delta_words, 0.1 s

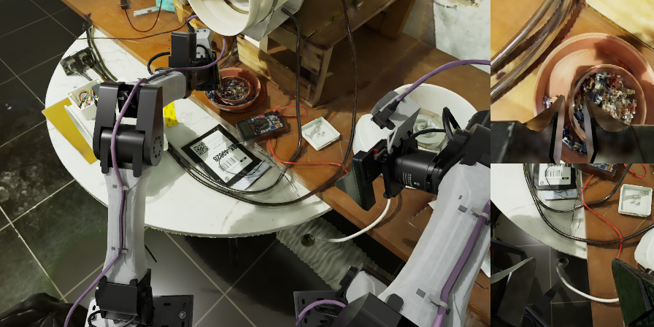R 202 487 319, -58 51 64, 74 0 67, 87. L -79 652 731, 37 50 78, 93 -25 -28, 20. Camera 697, 0 83 56, 100 0 0

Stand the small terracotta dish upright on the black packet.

R tipaway 0 open 1 L right 1 down 9 away 2 tipaway 1 ccw 1 open 1
